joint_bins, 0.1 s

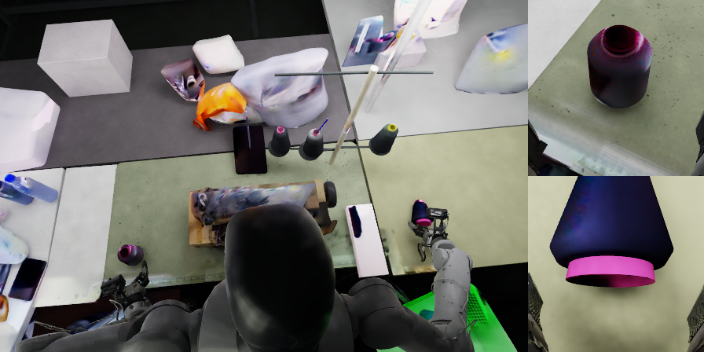R joints -119 -43 120 -73 -39 -21 18, 282 -666 29, 70 -14 -70, -20 -98 0, 117. L joints 133 -7 -55 -112 -20 23 78, 206 508 121, 86 39 -31, 42 -91 3, 116. Camera 46 8 1277, 38 -3 -92, -10 -100 -1

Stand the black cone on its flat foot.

131 129 126 131 127 128 127 248 128 128 128 128 128 128 128 246
